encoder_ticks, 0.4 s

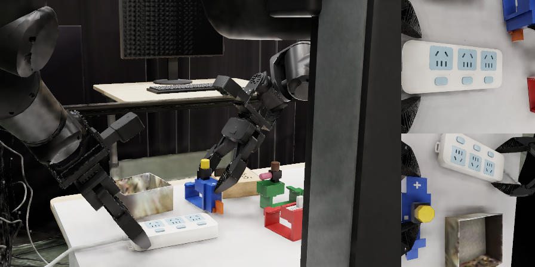R joints -28 -36 63 -82 -3 9 48, 338 -37 54, -7 64 -77, 99 12 0, 60. L joints 14 32 -19 -93 -27 1 -59, 232 149 10, -1 -58 -82, -100 2 0, 81. Camera -599 405 400, 89 -40 -21, -41 -91 0
1726,1643,2765,1120,2018,2145,2600,60,2208,2417,1833,992,1746,2057,1378,81

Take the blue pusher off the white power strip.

1718,1659,2769,1154,2021,2127,2602,25,2208,2417,1833,992,1746,2057,1379,92
